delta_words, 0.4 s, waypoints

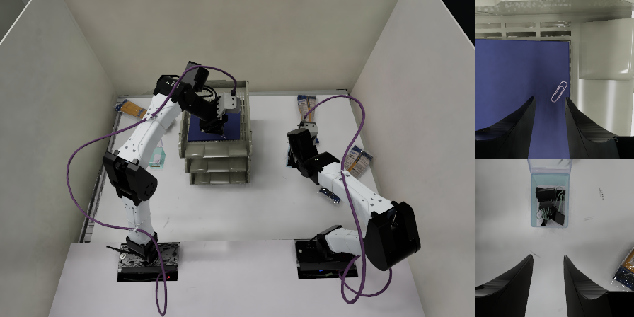R 212 827 481, 12 69 72, 99 -1 -15, 29. L -60 702 525, 68 73 7, 2 8 -100, 28. Camera 968, -1 86 50, 100 1 0

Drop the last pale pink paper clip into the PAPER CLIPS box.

R right 0 tipaway 0 close 1 L right 2 down 7 near 5 tipnear 2 cw 1
